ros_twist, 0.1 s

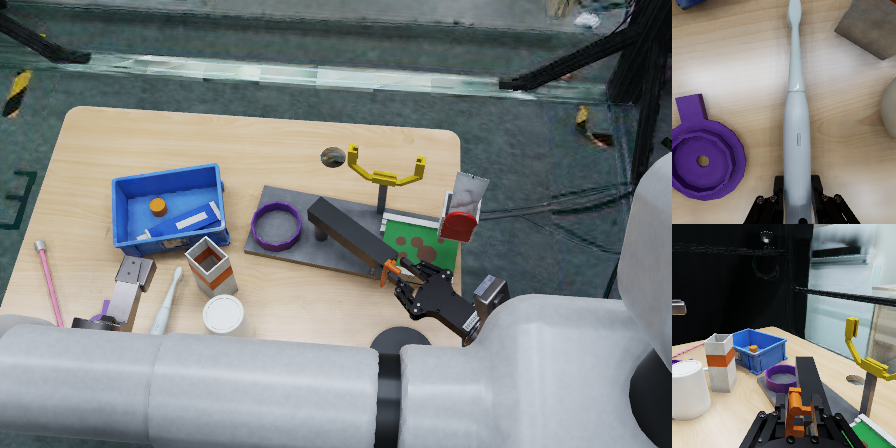R 318 166 160, 59 81 0, 81 -59 -2, 23. L 197 560 21, 31 -3 -95, -11 -99 0, 24. Camera -147 225 1115, 49 4 -87, 8 -100 0

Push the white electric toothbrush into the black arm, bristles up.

right_twist: {linear: {x: -0.056, y: -0.103, z: 0.039}, angular: {x: 0.10, y: 0.13, z: 0.03}}
right_gripper: {position: 0.024}
left_twist: {linear: {x: -0.013, y: -0.015, z: 0.132}, angular: {x: 0.00, y: -0.06, z: 0.06}}
left_gripper: {position: 0.000}
